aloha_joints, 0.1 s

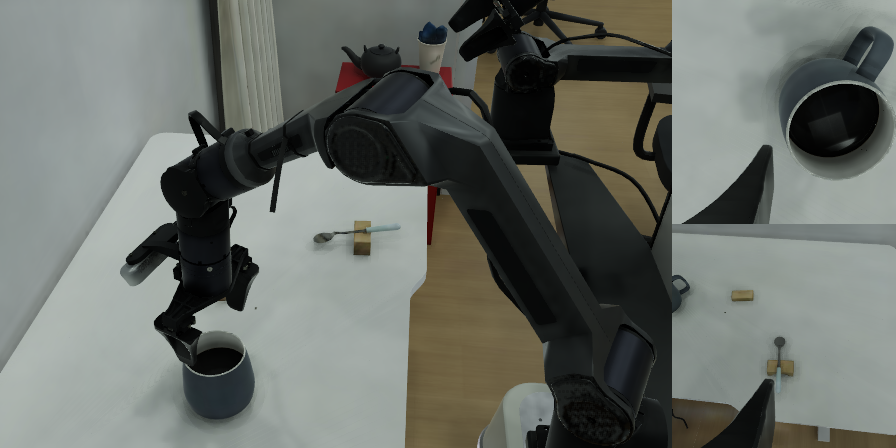R joints 1 1 -26 3 70 -3, 94 -290 354, 75 9 -65, 11 -99 -1, 100. L joints -24 129 -90 4 51 -6, 404 119 131, 6 -1 -100, -38 -93 -1, 99. Camera 193 707 755, 7 -79 -61, -100 -9 0
[-0.413, 2.256, -1.579, 0.064, 0.886, -0.102, 0.99, 0.026, 0.019, -0.448, 0.045, 1.221, -0.054, 1.00]

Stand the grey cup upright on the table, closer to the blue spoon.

[-0.412, 2.260, -1.581, 0.064, 0.886, -0.104, 1.00, 0.026, 0.019, -0.448, 0.045, 1.221, -0.054, 1.00]
